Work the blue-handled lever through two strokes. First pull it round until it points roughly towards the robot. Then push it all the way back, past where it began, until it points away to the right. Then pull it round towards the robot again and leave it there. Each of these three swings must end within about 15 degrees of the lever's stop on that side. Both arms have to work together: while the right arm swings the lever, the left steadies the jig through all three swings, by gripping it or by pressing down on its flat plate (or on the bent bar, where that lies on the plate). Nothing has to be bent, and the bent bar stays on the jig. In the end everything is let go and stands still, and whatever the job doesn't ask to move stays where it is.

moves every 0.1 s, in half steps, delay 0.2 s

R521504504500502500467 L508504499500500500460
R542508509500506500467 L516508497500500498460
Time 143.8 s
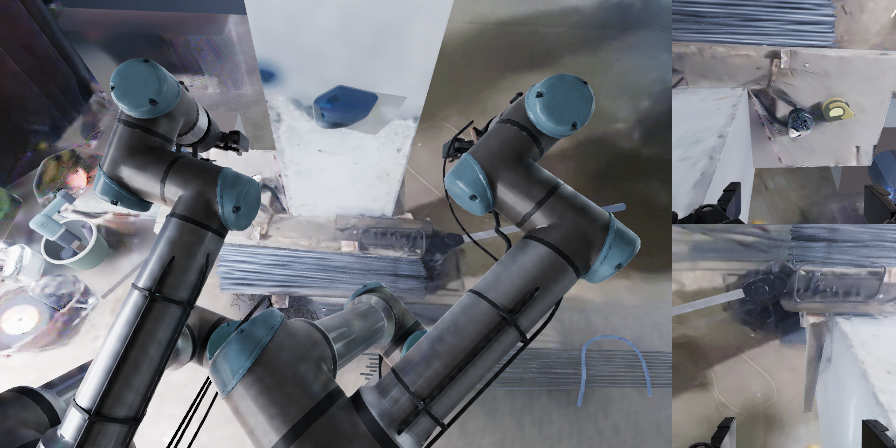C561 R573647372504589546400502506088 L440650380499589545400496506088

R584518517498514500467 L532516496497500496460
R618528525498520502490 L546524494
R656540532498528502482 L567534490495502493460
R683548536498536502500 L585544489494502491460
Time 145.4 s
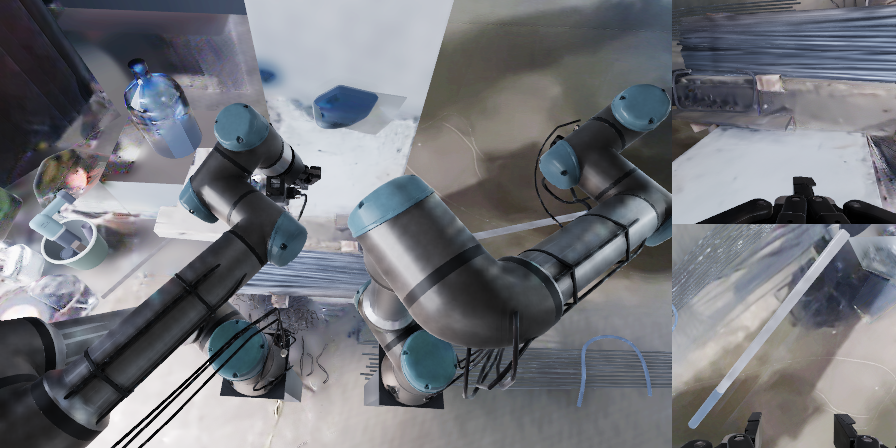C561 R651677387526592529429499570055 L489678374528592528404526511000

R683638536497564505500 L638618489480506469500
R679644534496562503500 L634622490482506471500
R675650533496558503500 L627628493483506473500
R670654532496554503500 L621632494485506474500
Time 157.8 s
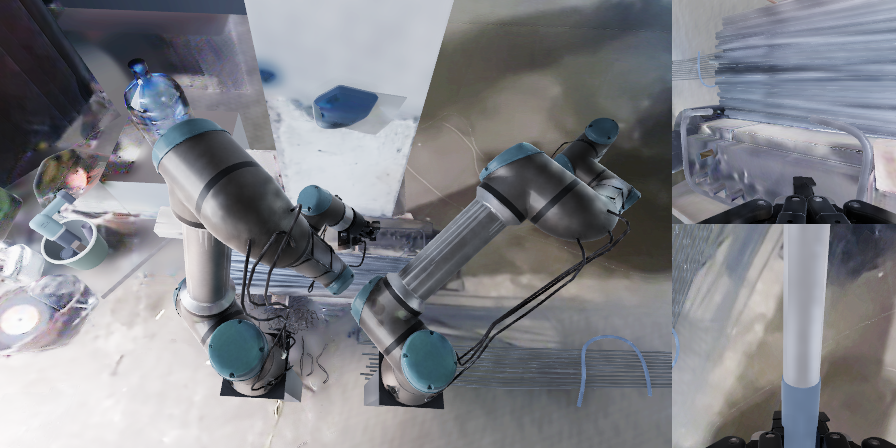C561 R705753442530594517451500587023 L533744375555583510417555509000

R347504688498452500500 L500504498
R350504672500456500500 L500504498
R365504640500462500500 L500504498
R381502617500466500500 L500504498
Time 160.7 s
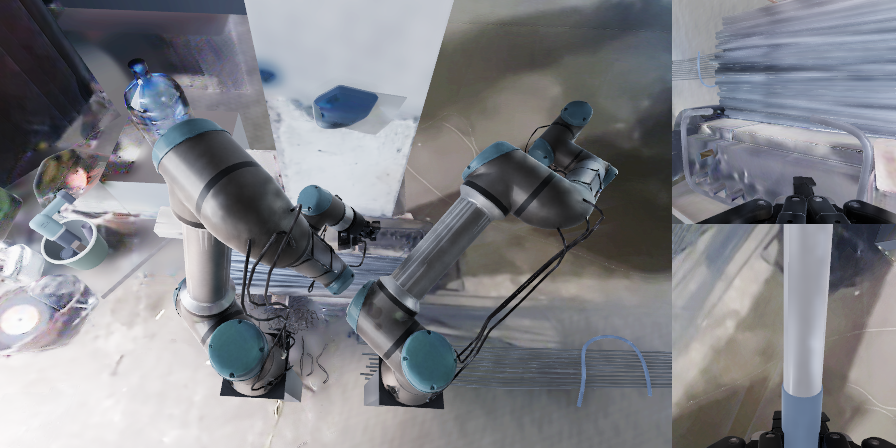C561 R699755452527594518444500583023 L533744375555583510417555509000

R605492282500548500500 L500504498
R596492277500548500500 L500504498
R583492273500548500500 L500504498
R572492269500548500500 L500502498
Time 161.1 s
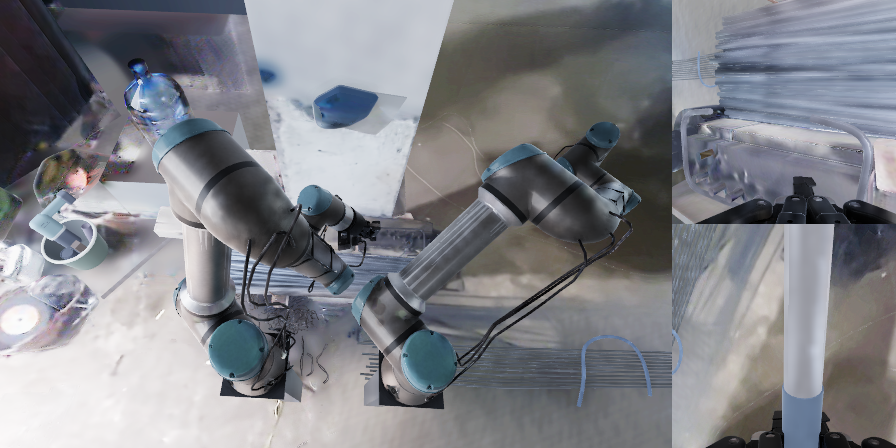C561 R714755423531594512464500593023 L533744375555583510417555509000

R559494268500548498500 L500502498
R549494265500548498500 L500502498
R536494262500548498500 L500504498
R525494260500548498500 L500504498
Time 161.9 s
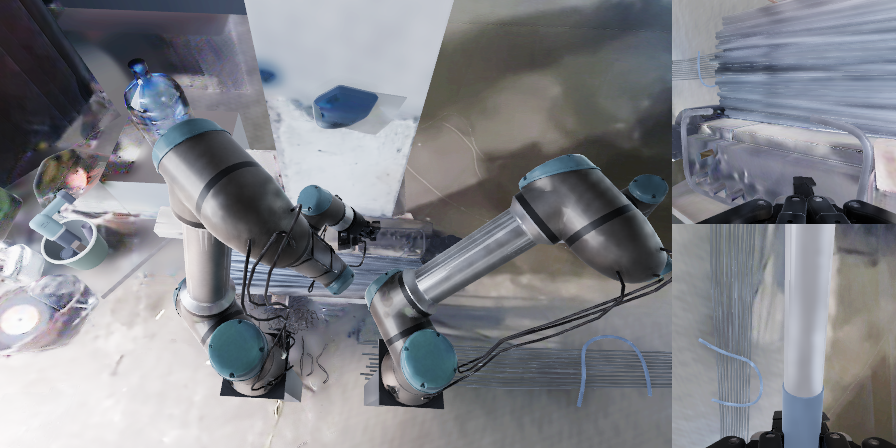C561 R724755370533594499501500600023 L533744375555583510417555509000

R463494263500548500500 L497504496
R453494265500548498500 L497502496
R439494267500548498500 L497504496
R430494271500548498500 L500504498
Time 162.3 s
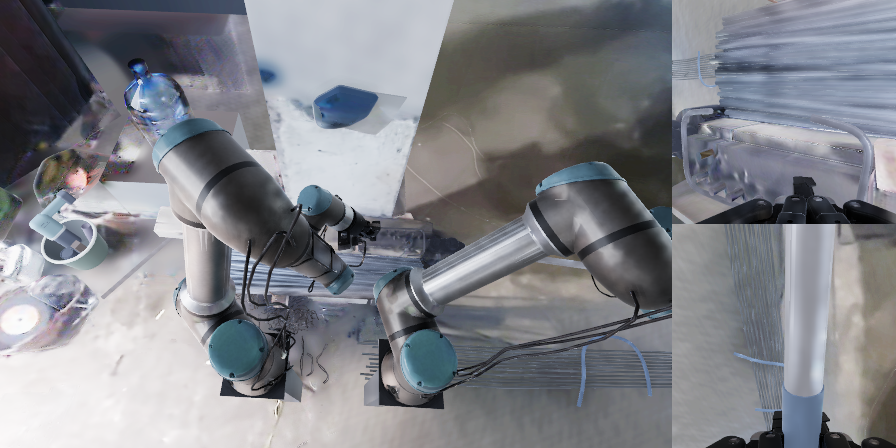C561 R720755338532594492523500597023 L533744375555583510417555509000

R416494273500550498500 L500504498
R407494279500550498500 L500504498
R395494283500548500500 L500504498
R386496289500548500500 L500504498
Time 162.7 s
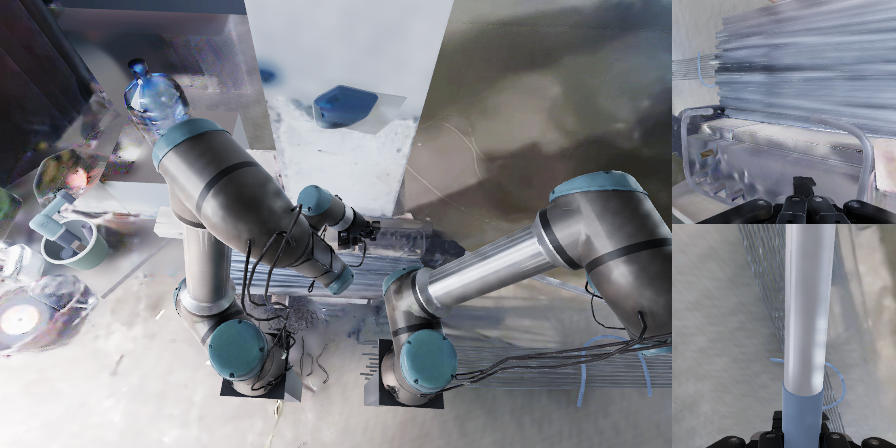C561 R711755311530594486542500591023 L533744375555583510417555509000

R373496295500548500500 L500504498
R364496303500548498500 L500504498
R354496311500548498500 L499504496
R345496317500548498500 L497504496
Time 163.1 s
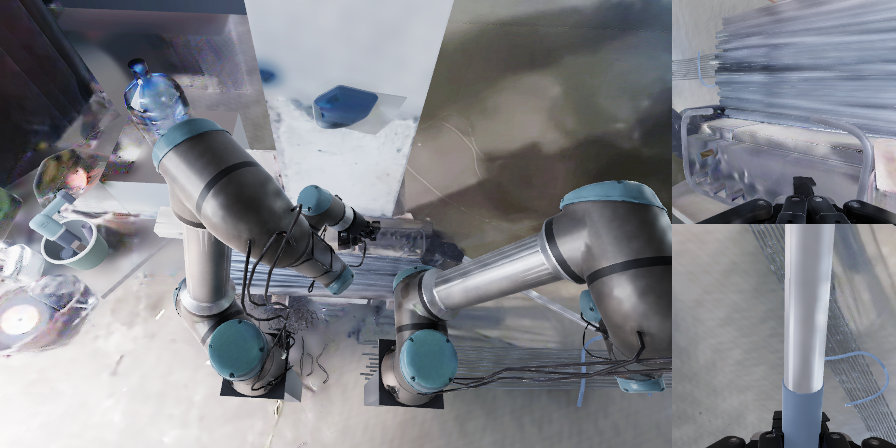C561 R699755289527594481557500582023 L533744375555583510417555509000

R336496327500548498500 L497504496
R327496334500548500500 L497502496
R331496352500546500500 L497504496
R336496367500542500500 L500504498
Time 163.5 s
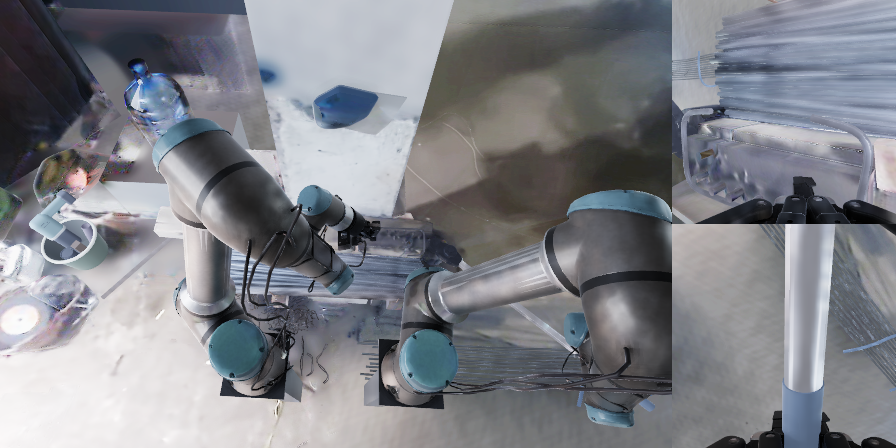C561 R680755267523594476572500569023 L533744375555583510417555509000

R356496392500536500500 L500504498
R374496411500532498500 L500504498
R403496436500524498500 L500504498
R427496454500518498500 L500504498
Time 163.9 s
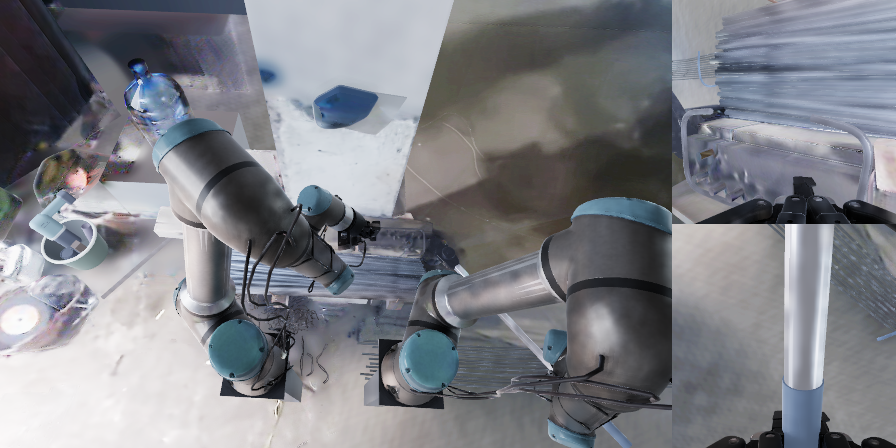C561 R659755251518594472584500555023 L533744375555583510417555509000

R454498472500510498500 L500504498
R473498485500506500500 L500504498
R486498492 L497504496
R493498495 L497504496
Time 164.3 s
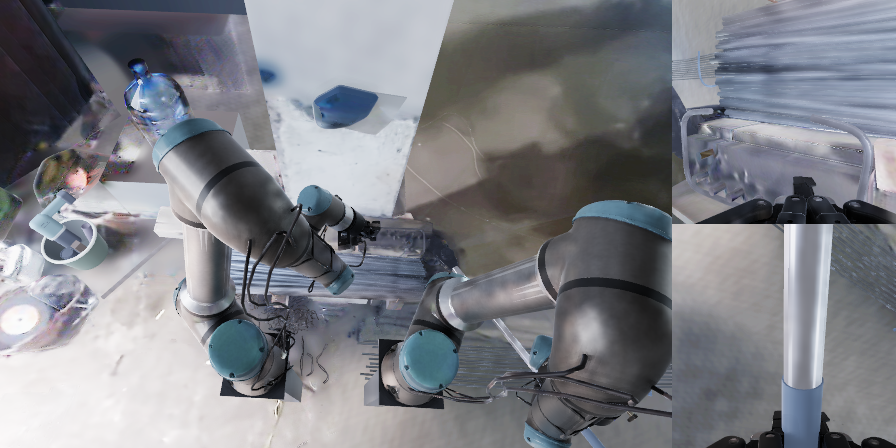C561 R653755247516594471587500550023 L533744375555583510417555509000

R495498497 L497504496
R498498498 L497504496
L497504496
L500504498
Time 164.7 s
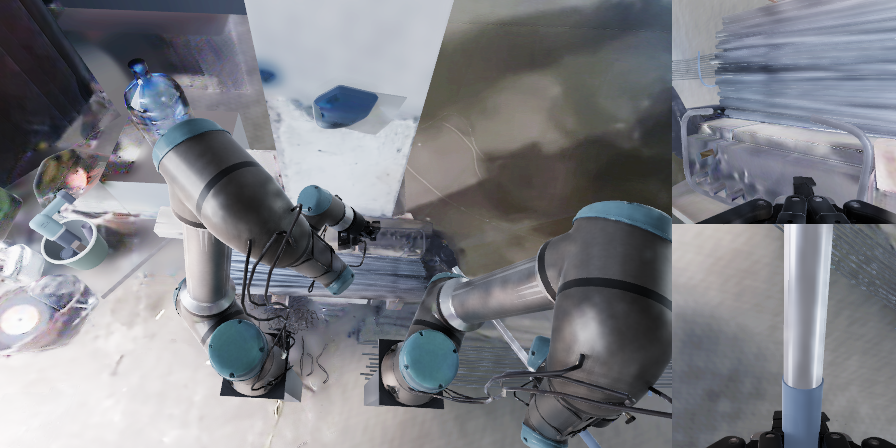C561 R652755246516594471587500549023 L533744375555583510417555509000

L500504498
R500494502500500500540 L497498496
R498492502500500500540 L495494495
R498484502500500500540 L488476492
R498480502500500500540 L484460491
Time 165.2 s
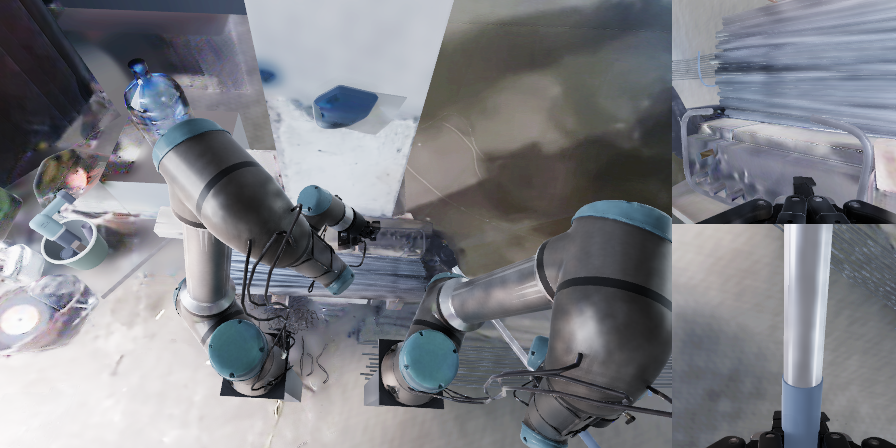C561 R652754246516594471587500549023 L532744375555583510417554509000

R500458502500500500540 L477434488
R500440502500500500535 L471416485
R502408500500500498525 L464402480500500500540
R502384500500500498525 L462392479500500500540
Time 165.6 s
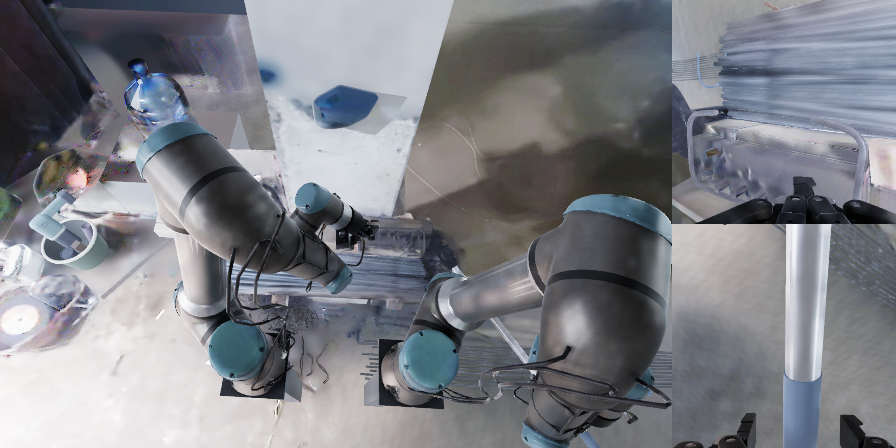C561 R651751247516594471587500549062 L530739374555583510416554509000

R502380500500500498513 L464400480500500500540
R502384500 L466408482500500500540
R502406500 L473426485500500500540
R502424500 L479442487500500500540
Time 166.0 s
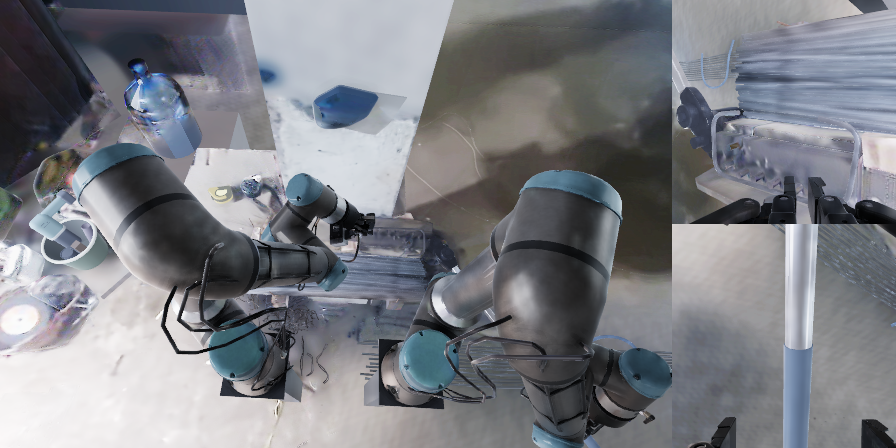C561 R652736246516594471587500549088 L525726371555583510416554509034

R502450500 L486460492500500500540
R502468500 L493476495500500500540
R502482500 L497486496500500500537
R502492500 L500492498500500498523
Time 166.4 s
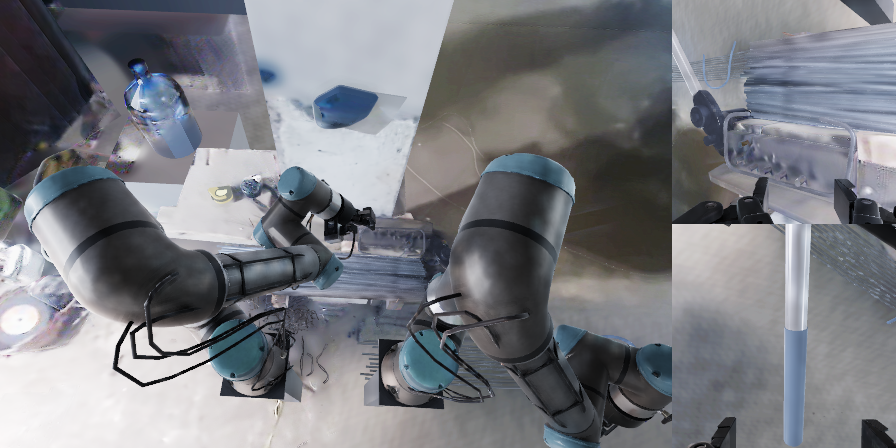C561 R651730246517594471587500549088 L523721370554583510416554509065

R502496500 L500494500500500498510
R504498499 L502496500500500498507
hold
hold
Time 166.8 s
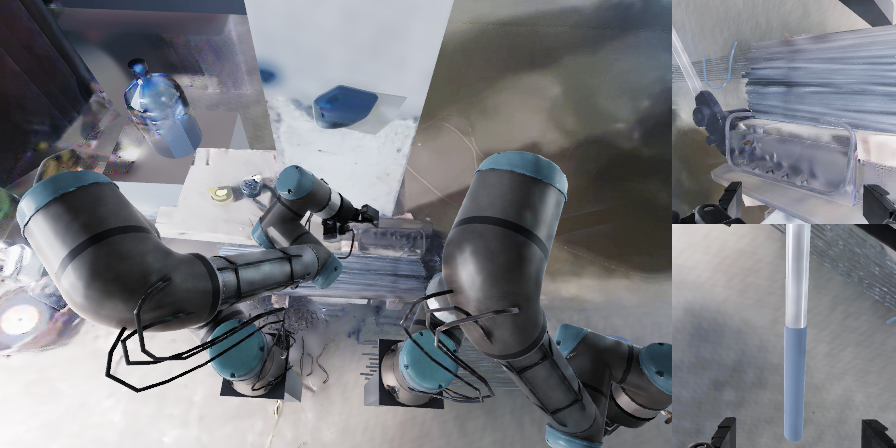C561 R651729246517594471587500549088 L523720370555583510416554509088

hold
hold
hold
hold
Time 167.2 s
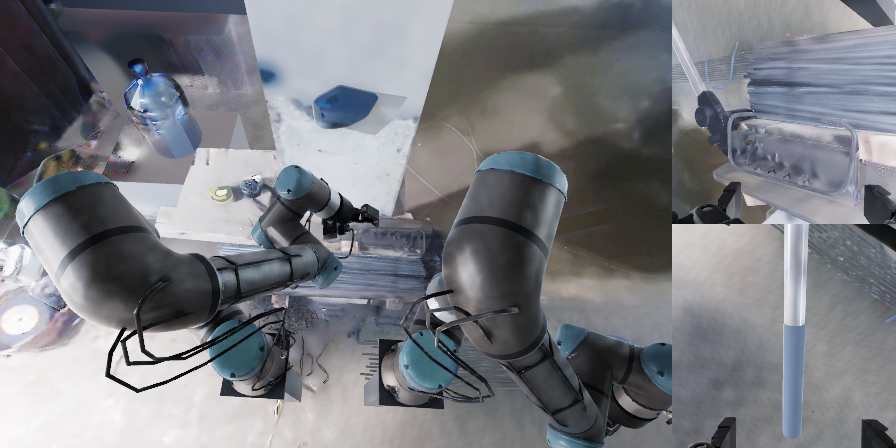C561 R652728246517594471587500549088 L523719370555583510417555509088

hold
hold
hold
hold
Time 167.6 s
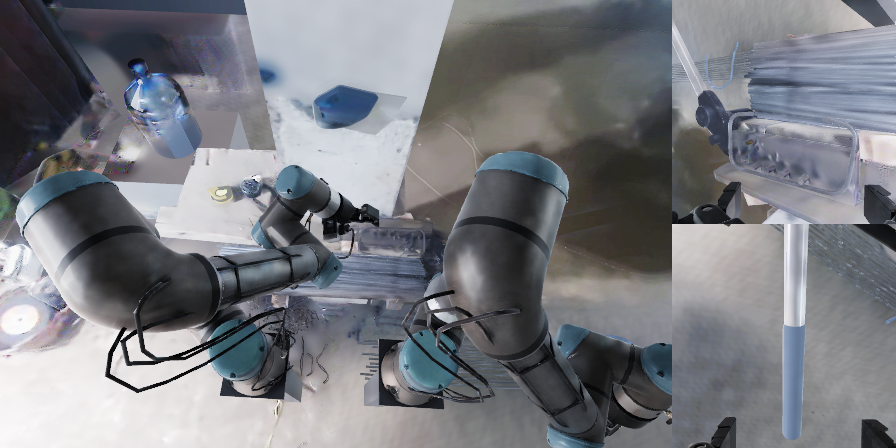C561 R652728246517594471587500549088 L523719370555583510417555509088

hold
hold
hold
hold
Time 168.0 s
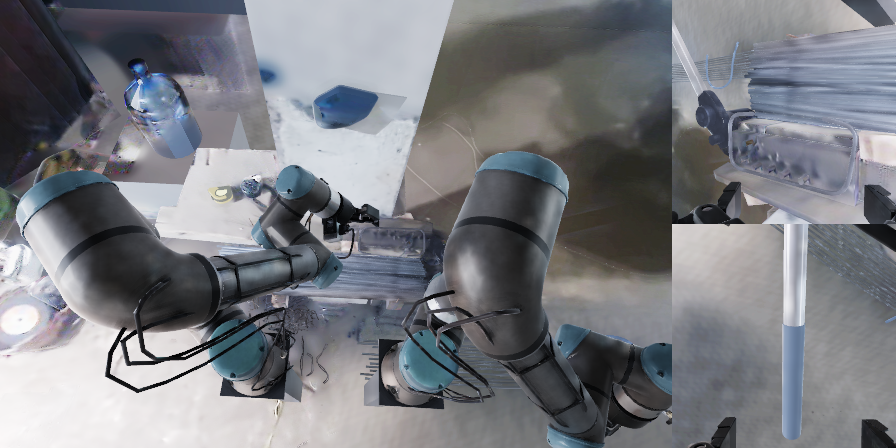C561 R652728246517594471587500549088 L523719370555583510417555509088

hold
hold
hold
hold
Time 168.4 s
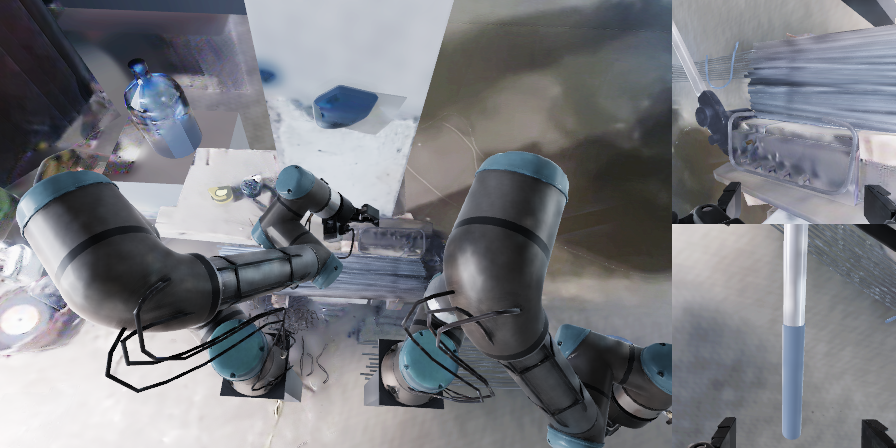C561 R652728246517594471587500549088 L523719370555583510417555509088

done
